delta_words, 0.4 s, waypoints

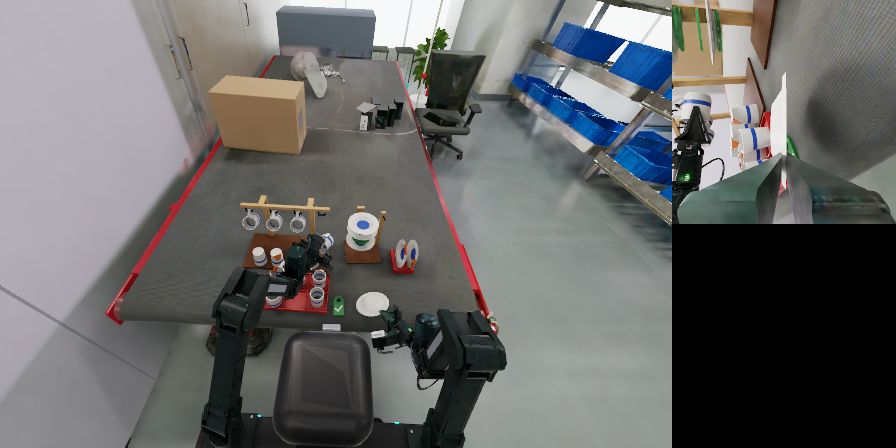R 187 855 408, -52 39 76, 23 92 -32, 4. L -23 775 635, 47 21 86, -84 -19 50, 56. Camera 930, 2 72 69, 100 -3 0

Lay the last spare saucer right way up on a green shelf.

R left 29 up 57 away 61 tipaway 13 cw 22 tipleft 5 close 4 L right 15 up 15 away 45 tipaway 5 ccw 15 tipright 16 close 16
